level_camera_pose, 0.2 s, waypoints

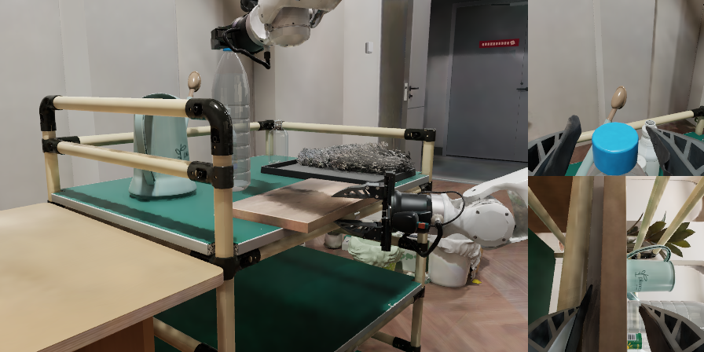R 136 227 831, -97 0 24, 0 -100 0, 49. L -80 -84 1057, -48 17 86, 87 0 49, 56. Camera 262, 0 19 98, 100 0 0
R534557458403500524500400500049 L480479514452517586587500549056

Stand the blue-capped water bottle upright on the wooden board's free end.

R534557458403501525499400500048 L480479514452518586587501548056
